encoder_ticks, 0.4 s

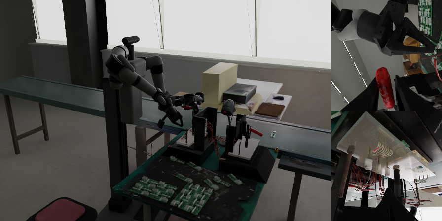R joints -81 65 -103 -115 -99 -15 -8, 376 -150 201, 47 35 -81, -57 82 1, 0. L joints -2 9 -8 -107 -55 -85 -33, 378 -77 288, -8 -99 -10, 23 8 -97, 20. Camera 816 -1661 864, -31 89 -34, 94 33 0
1130,2788,881,743,918,1872,1956,0,2025,2147,1960,832,1419,1083,1675,20

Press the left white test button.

1180,2699,923,809,943,1870,1931,0,2023,2163,1953,823,1340,1105,1764,20
